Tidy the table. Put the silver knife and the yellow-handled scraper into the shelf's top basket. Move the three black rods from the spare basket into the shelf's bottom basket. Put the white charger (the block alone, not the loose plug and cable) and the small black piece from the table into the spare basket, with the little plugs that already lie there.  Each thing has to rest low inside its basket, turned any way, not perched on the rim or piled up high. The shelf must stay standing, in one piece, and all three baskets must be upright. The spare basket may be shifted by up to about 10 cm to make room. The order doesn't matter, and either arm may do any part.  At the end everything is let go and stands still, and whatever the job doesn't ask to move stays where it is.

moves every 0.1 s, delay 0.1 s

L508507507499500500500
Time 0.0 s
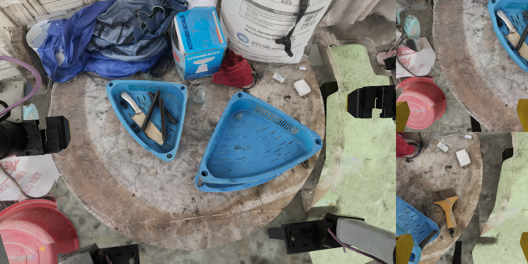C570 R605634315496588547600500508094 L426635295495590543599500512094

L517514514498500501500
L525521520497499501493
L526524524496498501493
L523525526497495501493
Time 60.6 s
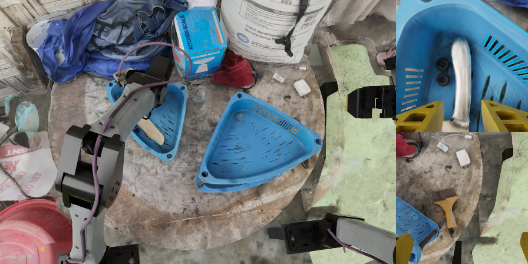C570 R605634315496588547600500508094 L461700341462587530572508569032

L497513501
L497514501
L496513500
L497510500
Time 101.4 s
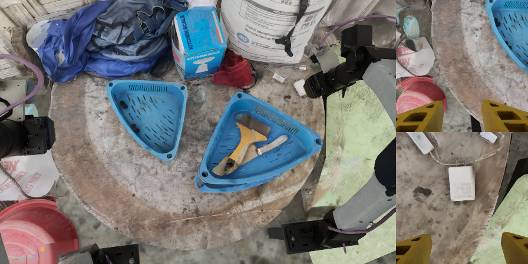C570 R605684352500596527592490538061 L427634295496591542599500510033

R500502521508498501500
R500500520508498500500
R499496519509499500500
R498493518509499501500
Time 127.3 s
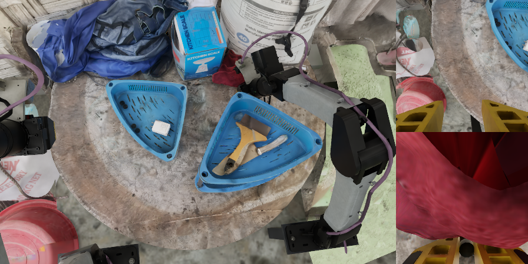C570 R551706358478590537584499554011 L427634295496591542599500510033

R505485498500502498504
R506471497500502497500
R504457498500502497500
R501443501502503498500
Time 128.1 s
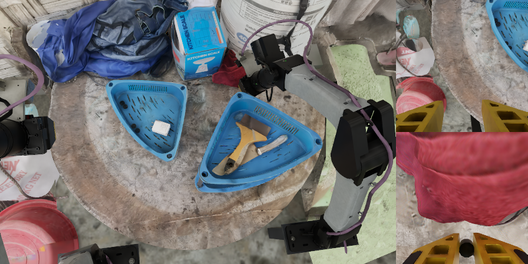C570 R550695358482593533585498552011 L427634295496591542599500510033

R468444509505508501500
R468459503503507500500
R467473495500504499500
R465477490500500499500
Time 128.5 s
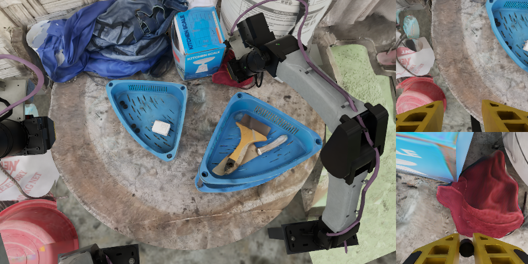C570 R539681361482591538587497549011 L427634295496591542599500510033

R462478488502496500500
R461479486503494501500
R461481485504492502500
R459483486505491503500
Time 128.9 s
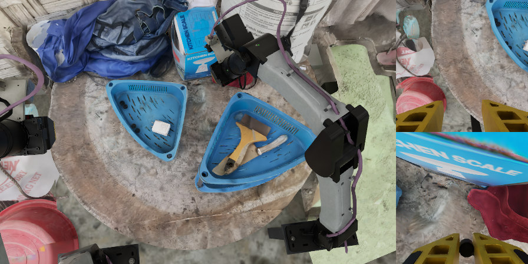C570 R525680356480592534583497556011 L427634295496591542599500510033

R458485486505489503500
R456485487506488504500
R455486487507487504500
R455487486508486505500
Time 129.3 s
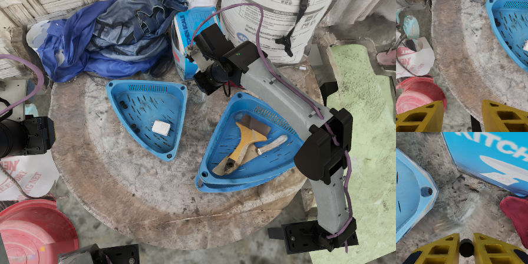C570 R515682350478592531576497565011 L427634295496591542599500510033

R453487487509486506500
R452488489510485507500
R452490489510485507500
R452493488509485507500
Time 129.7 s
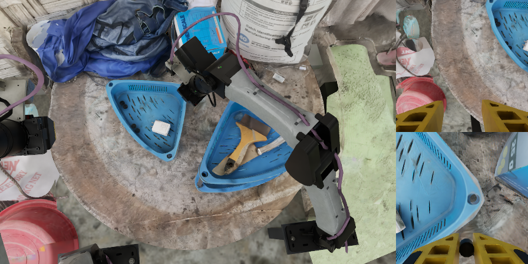C570 R503685344472591530566495575011 L427634295496591542599500510033

R453496489509486506500
R454497489508486506500
R460500493508489506500
R466499498507491507500
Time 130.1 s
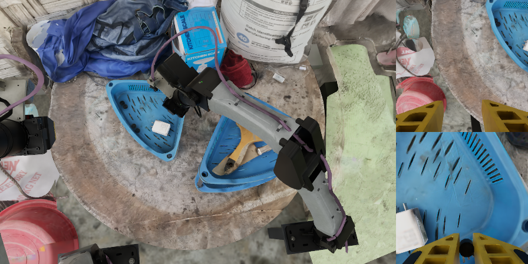C570 R492692338469591527554494584011 L427634295496591542599500510033

R474491503507495507500
R480493505506497506500
R484495505505498505500
R484495505504498505500
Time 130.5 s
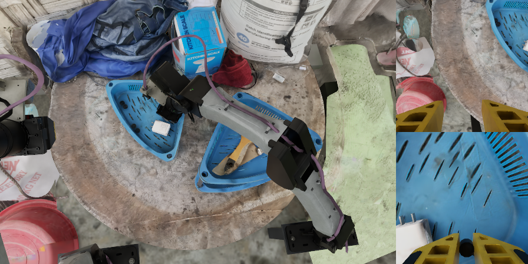C570 R488698336467591526549493587011 L427634295496591542599500510033

R485492504504499505500
R486491504504499505500
R486487504504499506500
R486487505505499506500
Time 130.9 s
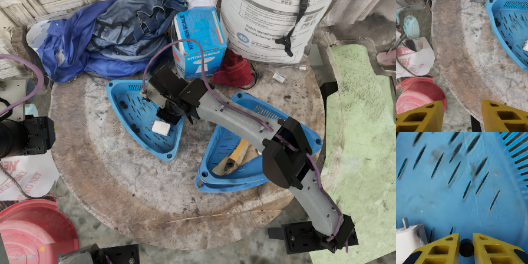C570 R487702336468592525548493588011 L427634295496591542599500510033

R487489504504499505500
R488492503504500504500
R489495503503500504500
R488492503503500504500
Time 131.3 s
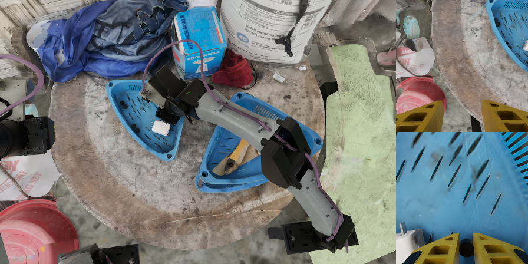C570 R487704337468591525547493588011 L427634295496591542599500510033

R489489503503500504500
R490487503503500504500
R491485503503500504500
R491485503503500504500
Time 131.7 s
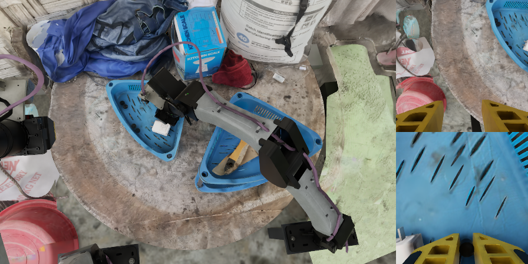C570 R486705337467591525547493588011 L427634295496591542599500510033

R491485503503500504500
R491485503503500504500
R492486503503500504500
R493488503503500503500
R496490502502500503500
R497491503
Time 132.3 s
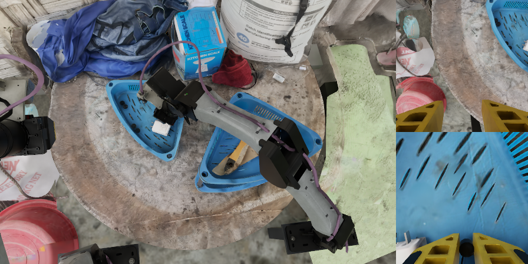C570 R484704337466590526547493588011 L427634295496591542599500510033

R499492502
R500493502
R500494501
R501494501
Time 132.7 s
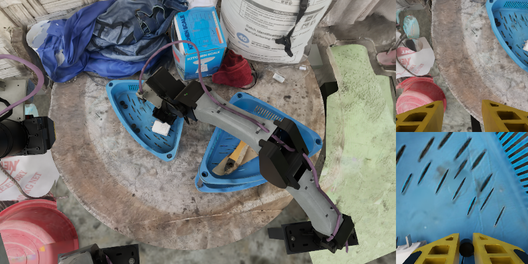C570 R484703337465590527547492588011 L427634295496591542599500510033

R501494500
R501494500
R501495500
R502498500
R502502499
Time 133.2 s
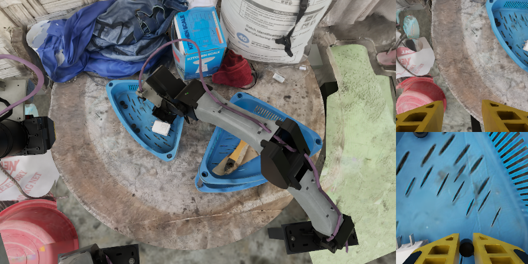C570 R484701338464589528547492588011 L427634295496591542599500510033

R502504499
R502504499
R501503500
R501503500
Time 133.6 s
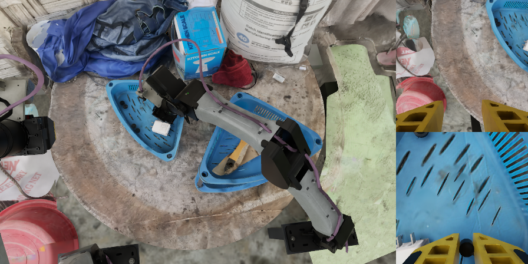C570 R484701337464589527547492588011 L427634295496591542599500510033

R501502500
R501503500
R501502499500500499514
R500502499500500499513
R500502500500500499509
R501502500
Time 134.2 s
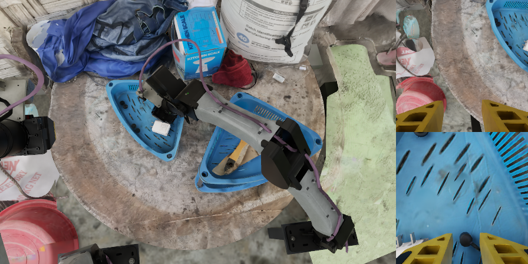C570 R484701337464589527547492588023 L427634295496591542599500510033

R501502501
hold
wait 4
R500488500501500501500
R499475500502500502500
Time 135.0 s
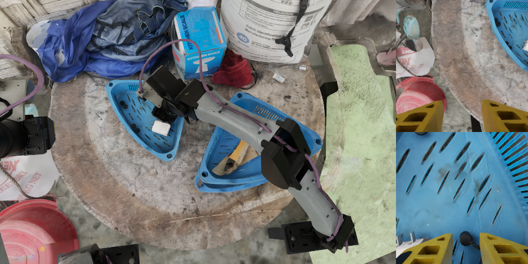C570 R484701337464589527547492588023 L427634295496591542599500510033

R500462499503501504500
R500449499504501505500
R503440497504501506514
R505439495504501505514
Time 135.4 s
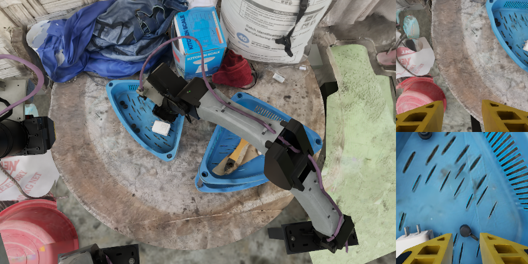C570 R485694336463589528547492588029 L427634295496591542599500510033

R510443491503500504524
R513448488502500503517
R516452486502500502526
R519458484501500500517
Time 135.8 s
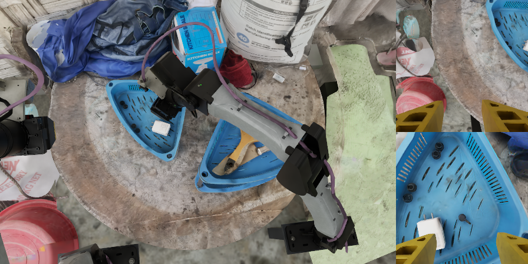C570 R487679335460586530548492587056 L427634295496591542599500510033

R515474487500500499509
R510488491
R506499494
R504502495
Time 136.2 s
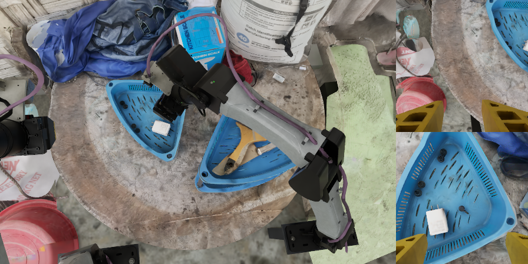C570 R490670332459586531548491587069 L427634295496591542599500510033

R503501496
R503500496
R502499497
R500496498
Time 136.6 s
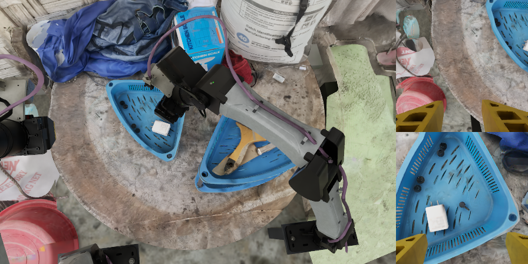C570 R491672332461587530548492587069 L427634295496591542599500510033

R499493499
R499493499
R499496500
hold
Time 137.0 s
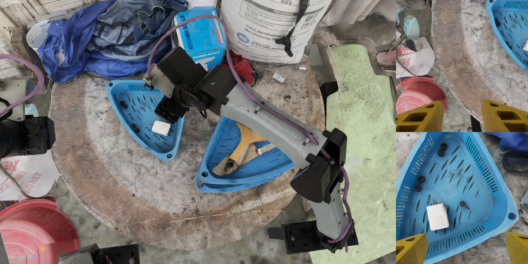C570 R491671331460586531548491587069 L427634295496591542599500510033

hold
hold
hold
hold
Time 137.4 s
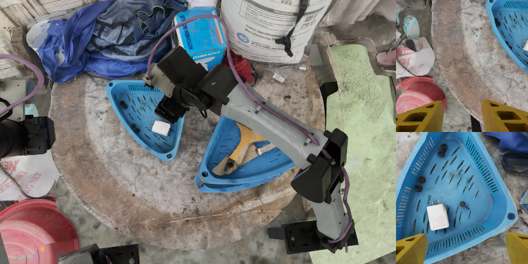C570 R491670331460586531548491587069 L427634295496591542599500510033

hold
hold
hold
hold
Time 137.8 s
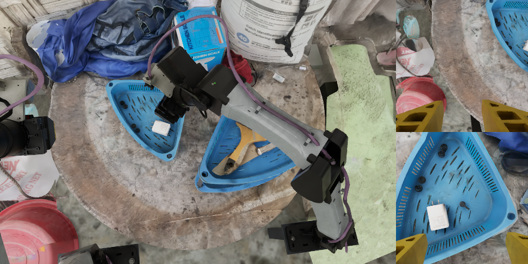C570 R491670331460586531548491587069 L427634295496591542599500510033

hold
hold
hold
hold
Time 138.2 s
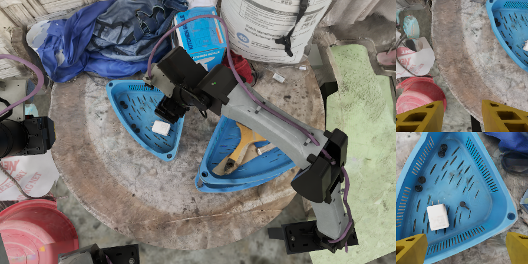C570 R491670331460586531548491587069 L427634295496591542599500510033

done
